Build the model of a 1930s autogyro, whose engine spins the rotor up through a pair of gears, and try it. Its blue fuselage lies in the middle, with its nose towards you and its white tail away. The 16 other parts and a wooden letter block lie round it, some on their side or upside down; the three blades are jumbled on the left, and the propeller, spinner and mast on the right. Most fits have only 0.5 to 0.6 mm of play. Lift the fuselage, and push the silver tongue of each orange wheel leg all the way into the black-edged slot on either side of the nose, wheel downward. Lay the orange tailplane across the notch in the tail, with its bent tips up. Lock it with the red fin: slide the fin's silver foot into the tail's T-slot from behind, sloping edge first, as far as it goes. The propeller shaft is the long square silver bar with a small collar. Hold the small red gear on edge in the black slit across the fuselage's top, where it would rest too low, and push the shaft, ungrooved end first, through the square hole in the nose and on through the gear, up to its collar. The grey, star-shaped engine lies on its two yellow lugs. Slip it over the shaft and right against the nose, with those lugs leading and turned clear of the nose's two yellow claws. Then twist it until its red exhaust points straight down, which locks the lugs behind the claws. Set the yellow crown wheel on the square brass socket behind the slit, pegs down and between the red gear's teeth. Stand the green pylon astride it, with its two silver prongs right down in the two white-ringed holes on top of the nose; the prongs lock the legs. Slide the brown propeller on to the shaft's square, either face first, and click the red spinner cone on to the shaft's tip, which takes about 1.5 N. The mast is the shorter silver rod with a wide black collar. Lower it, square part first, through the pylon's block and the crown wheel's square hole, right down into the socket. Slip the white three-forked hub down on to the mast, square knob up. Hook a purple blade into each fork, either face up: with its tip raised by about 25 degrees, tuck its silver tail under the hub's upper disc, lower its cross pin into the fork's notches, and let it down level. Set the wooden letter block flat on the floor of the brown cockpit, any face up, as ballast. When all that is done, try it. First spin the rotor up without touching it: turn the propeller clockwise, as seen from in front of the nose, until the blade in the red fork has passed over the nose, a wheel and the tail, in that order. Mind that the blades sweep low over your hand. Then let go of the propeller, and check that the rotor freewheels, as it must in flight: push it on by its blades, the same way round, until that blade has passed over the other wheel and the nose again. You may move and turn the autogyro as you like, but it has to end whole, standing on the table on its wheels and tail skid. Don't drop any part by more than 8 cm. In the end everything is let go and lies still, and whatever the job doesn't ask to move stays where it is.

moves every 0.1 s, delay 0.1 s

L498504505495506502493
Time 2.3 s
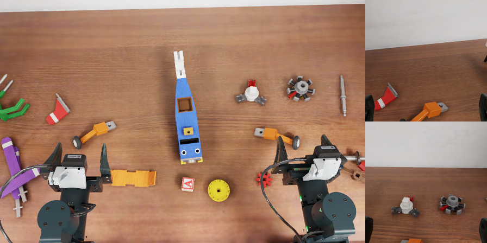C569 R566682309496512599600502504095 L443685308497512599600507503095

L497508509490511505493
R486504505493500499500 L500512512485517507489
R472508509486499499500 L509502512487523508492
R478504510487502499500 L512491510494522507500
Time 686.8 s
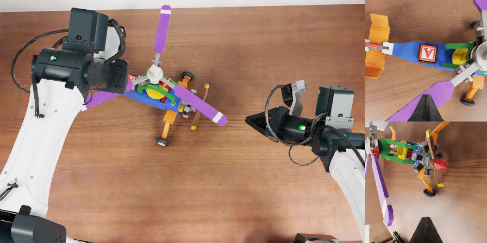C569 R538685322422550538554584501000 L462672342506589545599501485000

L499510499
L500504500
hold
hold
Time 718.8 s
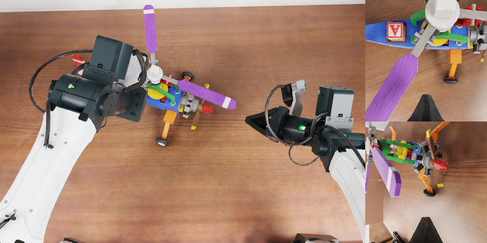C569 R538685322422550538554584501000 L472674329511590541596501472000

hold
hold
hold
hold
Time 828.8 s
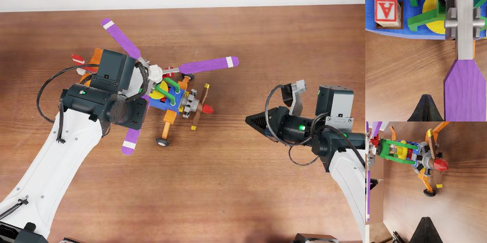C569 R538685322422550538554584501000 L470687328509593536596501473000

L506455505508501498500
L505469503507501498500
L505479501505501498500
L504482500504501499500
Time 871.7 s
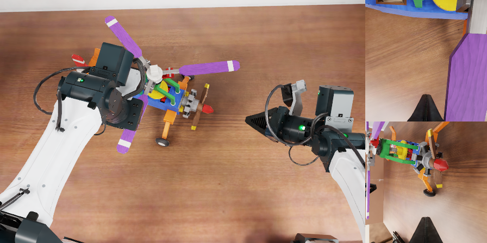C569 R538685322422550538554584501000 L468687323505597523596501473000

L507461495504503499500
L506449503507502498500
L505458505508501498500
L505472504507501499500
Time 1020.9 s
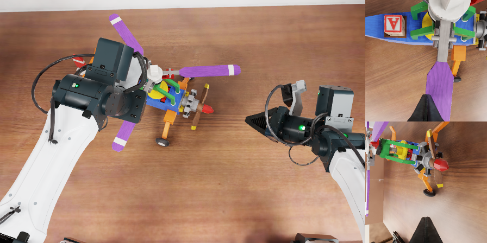C569 R538685322422550538554584501000 L471678329510592538596501473000

L504483501504501499500
L503485501504501499500
L502489500503501499500
L501495500
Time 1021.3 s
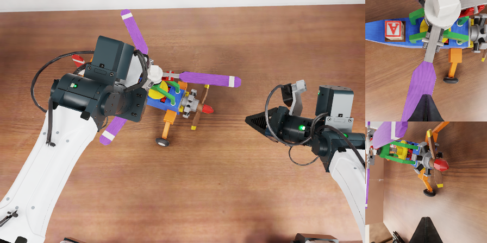C569 R538685322422550538554584501000 L472675329511591541596501472000

hold
hold
hold
hold
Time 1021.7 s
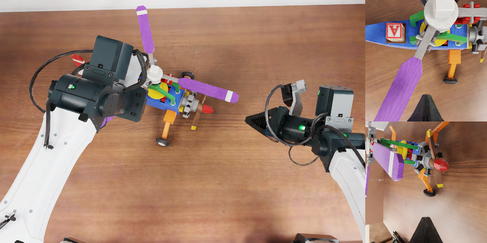C569 R538685322422550538554584501000 L472674329512590541596501472000

hold
hold
hold
hold
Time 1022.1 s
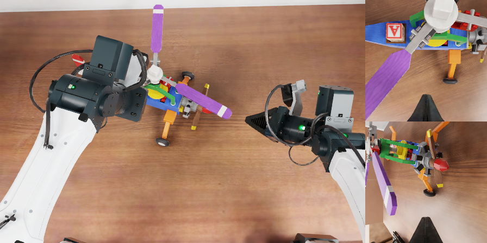C569 R538685322422550538554584501000 L472674329512590542596501472000

hold
hold
hold
hold
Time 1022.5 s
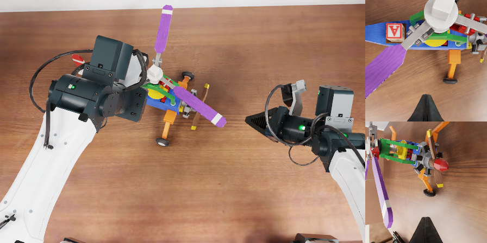C569 R538685322422550538554584501000 L472674329512590542596501472000

hold
hold
L492490508500497500500
L485479517500495500500
L481486524501493500500
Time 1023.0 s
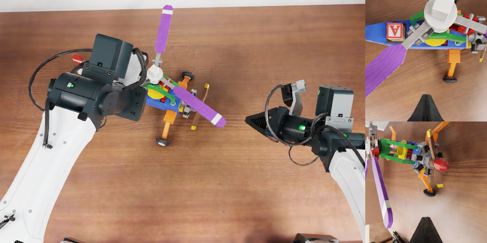C569 R538685322422550538554584501000 L471670330511590542596501473000

L479500524500492500500
L481512518498493500500
L484511515498494500500
L488510513500496500500
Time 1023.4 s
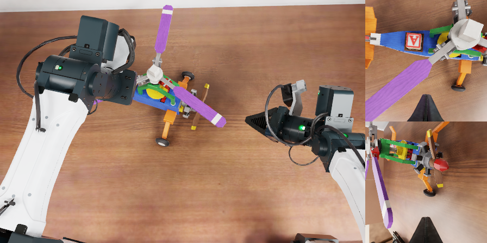C569 R538685322422550538554584501000 L466670336508590542598501479000

L491509511500497500500
L492511509500497500500
L492514507499497500500
L492515506498497500500
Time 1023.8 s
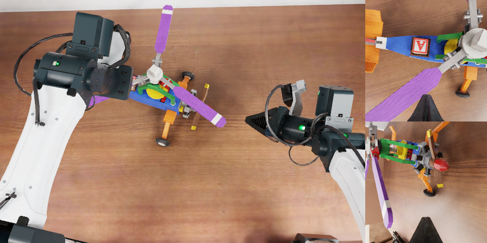C569 R538685322422550538554584501000 L464670339507589544598501482000

L491519504497497500500
L491520504496497501500
L493519501496498501500
L494518499496498501500
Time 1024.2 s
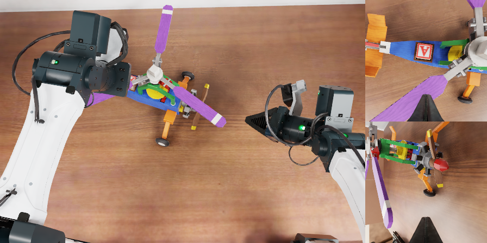C569 R538685322422550538554584501000 L463671341507589545599501483000

L495516499496498500500
L495516498496498500500
L495515498496498500500
L494516498496498501500
L496513499497498500500
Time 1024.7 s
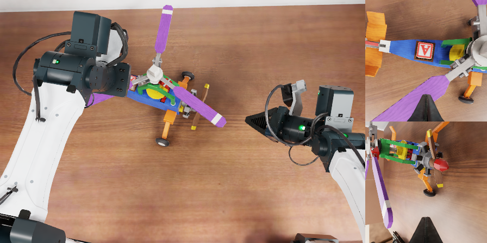C569 R538685322422550538554584501000 L463673341506589544599501484000

L498508500
L499503500
hold
hold
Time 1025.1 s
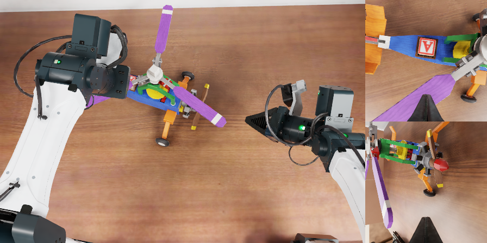C569 R538685322422550538554584501000 L462675341506590542599501485000

hold
L497489511
L495478522500498500500
L495490527
L497507525504498500500
L499520514
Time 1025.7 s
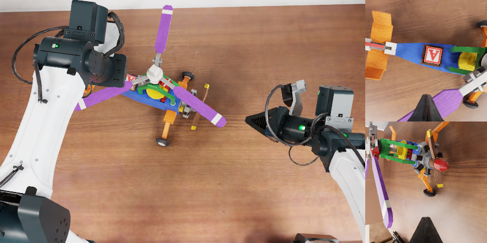C569 R538685322422550538554584501000 L460674348505590543599501488000

L500528504
L500528495
L501525491
L503514481499502500500
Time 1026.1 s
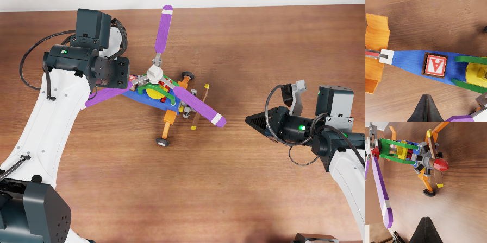C569 R538685322422550538554584501000 L460683349504590543599501488000

L506501473501503500500
L512489468503505499500
L517482469505507499500
L521484473505508499500
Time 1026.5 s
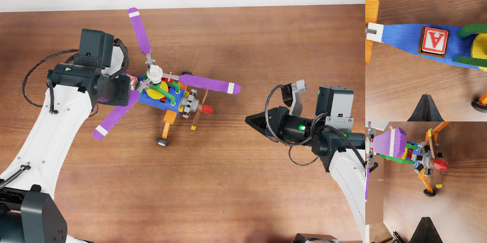C569 R538685322422550538554584501000 L461689340505592539599501486000

L521489476504508500500
L520491481503508500500
L518491485503507500500
L517490488503507499500
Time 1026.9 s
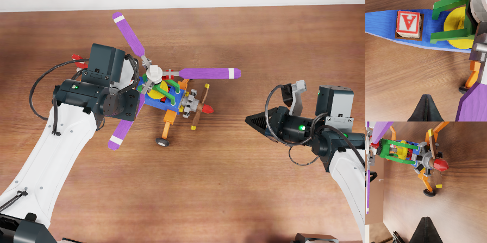C569 R538685322422550538554584501000 L467688333508591540598501479000

L517490488503507499500
L515480490503506499500
L512470492503505499500
L508458495503503499500
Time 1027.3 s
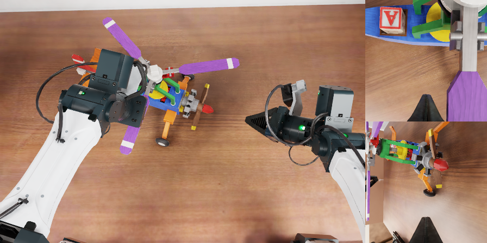C569 R538685322422550538554584501000 L470688329509592538597501474000

L508446503506503498500
L508455505507502498500
L507470504506502498500
L506482500504502499500
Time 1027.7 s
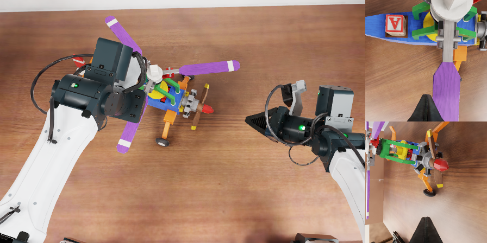C569 R538685322422550538554584501000 L471678329510592538596501473000

L505484500504502499500
L505484500504502499500
L505484500504502499500
L504486500504502499500
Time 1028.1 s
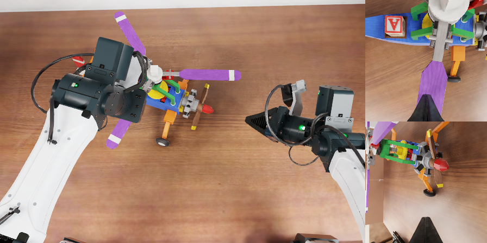C569 R538685322422550538554584501000 L471677329510592539596501473000

L502489500503501499500
L501493500
L501497500
hold
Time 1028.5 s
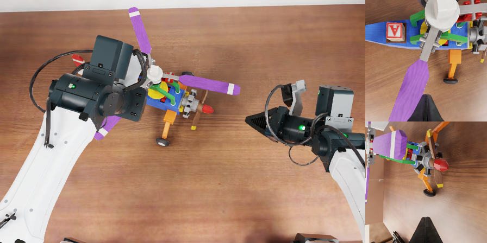C569 R538685322422550538554584501000 L472674329511590541596501472000

hold
hold
hold
hold
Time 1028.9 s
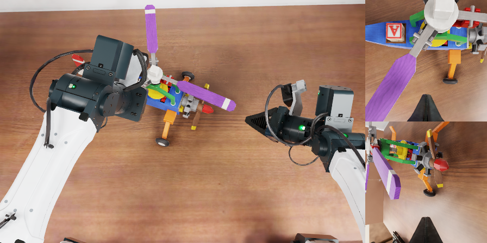C569 R538685322422550538554584501000 L472674329511590541596501472000

hold
hold
hold
hold
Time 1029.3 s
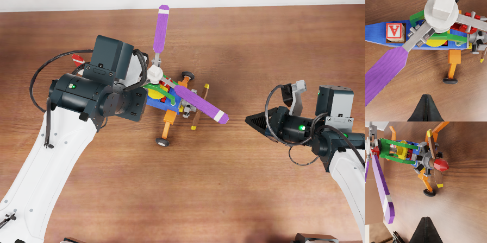C569 R538685322422550538554584501000 L472674329511590541596501472000

hold
hold
hold
hold
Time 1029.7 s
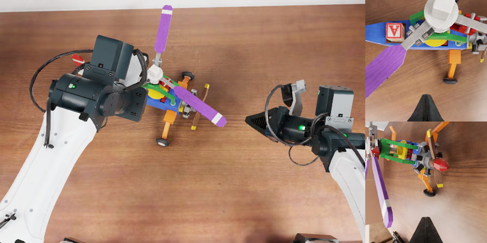C569 R538685322422550538554584501000 L472674329511590541596501472000

L488490505497496501500
L476479510493492502500
L471485518493490502500
L471502521493490502500
L475515515491492502500
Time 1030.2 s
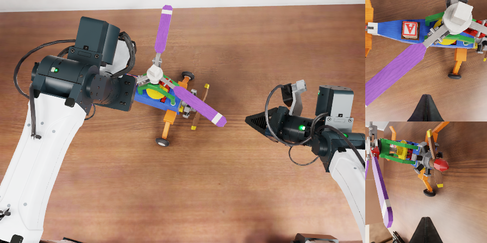C569 R538685322422550538554584501000 L466667330507593537598501479000

L481514512492494501500
L485513510495495501500
L488514509496496501500
L490516507496497501500
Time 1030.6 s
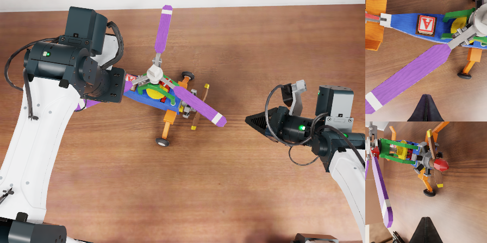C569 R538685322422550538554584501000 L460669333504595532599501485000

L490517508495497501500
L490517507495497501500
L490518507495497501500
L490516507496497501500
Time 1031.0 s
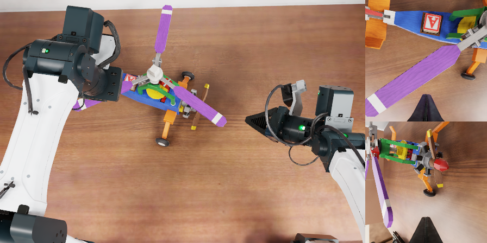C569 R538685322422550538554584501000 L458672334503596529599501488000

L492515506496497501500
L493514506497498501500
L495513505497498501500
L495512505497498501500
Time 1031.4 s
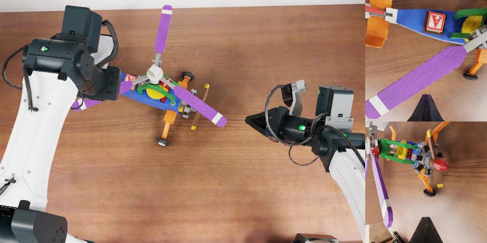C569 R538685322422550538554584501000 L457672334502596529599501488000

L495512505497498501500
L495512505497498501500
L495509504
L497505502
L499502501
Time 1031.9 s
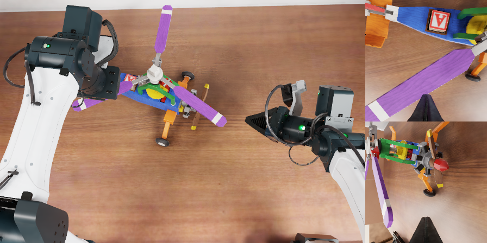C569 R538685322422550538554584501000 L456675335502596526599501490000

hold
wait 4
L495489513500498500500
L491478527500497500500
L490493531501496500500
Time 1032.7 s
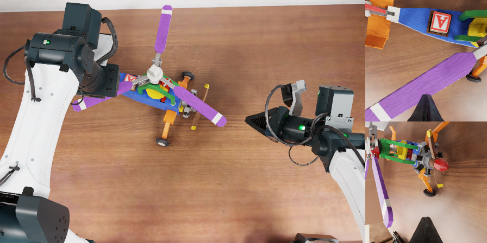C569 R538685322422550538554584501000 L456674337501597525600501491000

L492514526502497500500
L496518512
L497523502
L498527498
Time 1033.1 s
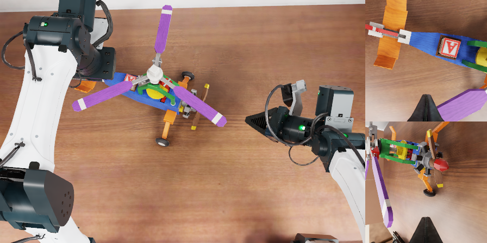C569 R538685322422550538554584501000 L453676346501596528600501494000

L500528491
L501526484
L504512475499502500500
L508497469502503500500
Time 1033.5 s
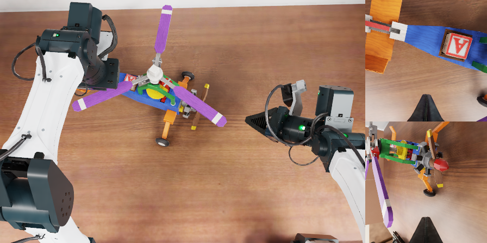C569 R538685322422550538554584501000 L453688344500597524600501494000

L513487465504505499500
L519487464504507499500
L523491465502509500500
L526494466501510500500
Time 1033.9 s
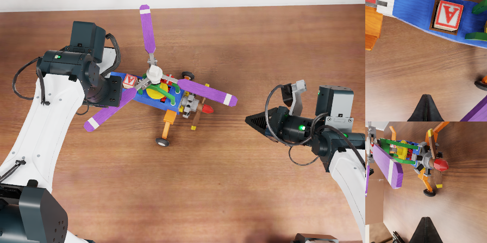C569 R538685322422550538554584501000 L456687334501597525599501490000

L523495473501509500500
L519495478502508500500
L516495483502507499500
L515495484501507500500
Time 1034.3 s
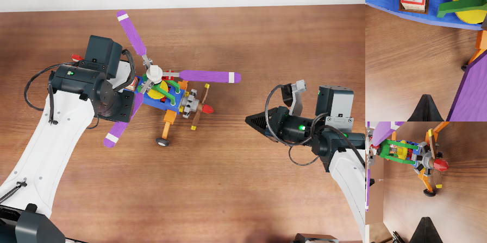C569 R538685322422550538554584501000 L463687327504597525598501481000

L516495485501507500500
L517495484501507500500
L514486485501506500500
L511476487501505500500
